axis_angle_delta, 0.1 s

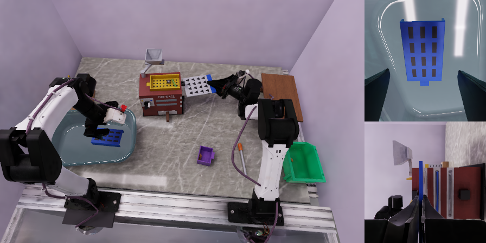R 510 -122 135, 60 80 -1, -1 0 -100, 4. L 262 296 116, -1 -34 -94, -100 4 0, 85. Camera -104 -37 849, 49 3 -87, 7 -100 1

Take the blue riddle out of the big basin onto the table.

right position: -0.1 0.4 0.0; rotation: 0.43 0.50 -0.75 0.2; gripper: 0.0
left position: 1.3 -0.8 -2.1; rotation: -0.10 -0.94 0.33 3.0; gripper: 8.6
